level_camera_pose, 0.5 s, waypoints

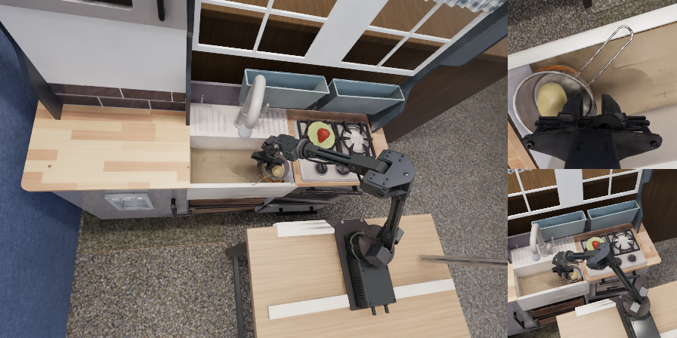R 221 733 297, 0 100 1, -98 0 18, 25. Camera 700, 23 91 34, 97 -25 0
R555683324500600501402500518025

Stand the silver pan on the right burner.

R555683325500600501402500517000
